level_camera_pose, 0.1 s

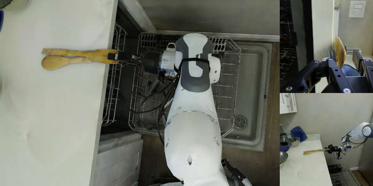R -313 840 202, -99 -2 16, 2 -100 -2, 37. Camera 856, -25 96 9, 97 25 0
R422710300401498516502400498037

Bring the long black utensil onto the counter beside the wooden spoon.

R421712304400496500504400501037
